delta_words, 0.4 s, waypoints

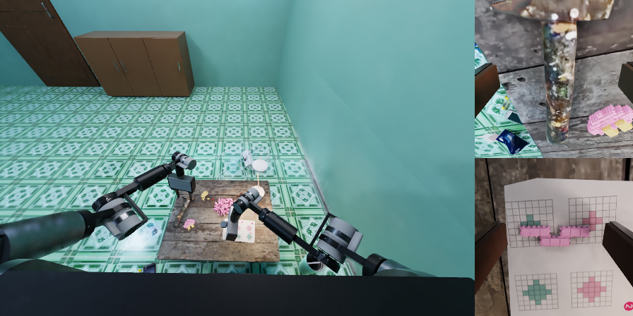R -40 908 314, -17 99 1, 7 0 100, 61. L -314 871 496, -5 97 -22, 98 0 -22, 73. Base. Camera 940, 0 73 69, 100 0 0

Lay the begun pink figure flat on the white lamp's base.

R right 1 down 16 tipaway 0 open 1 L right 0 open 1 B500500500
